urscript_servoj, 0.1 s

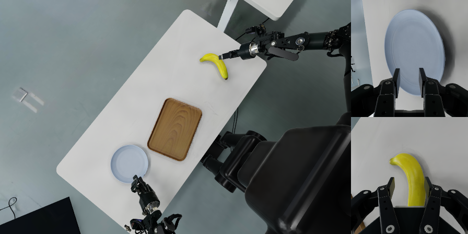R joints 49 -54 1 73 -38 10 -5, 441 -365 74, 58 21 -79, -37 -79 -48, 57. L joints -18 62 -30 -90 0 8 -1, 389 399 95, 73 -8 -68, -68 1 -73, 29. Camera 375 137 909, 7 -10 -99, -78 -63 1
servoj([0.8561, -0.9431, 0.0258, 1.2659, -0.6611, 0.1783, -0.0796]) # right
rq_move(89) # right
servoj([-0.3175, 1.0768, -0.5216, -1.5693, 0.0067, 0.1370, -0.0153]) # left
rq_move(170) # left

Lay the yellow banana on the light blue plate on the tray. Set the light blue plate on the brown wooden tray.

servoj([0.9086, -0.9268, 0.0006, 1.2605, -0.7178, 0.2297, -0.1365]) # right
rq_move(90) # right
servoj([-0.3229, 1.0949, -0.5058, -1.5894, 0.0084, 0.1520, 0.0389]) # left
rq_move(174) # left
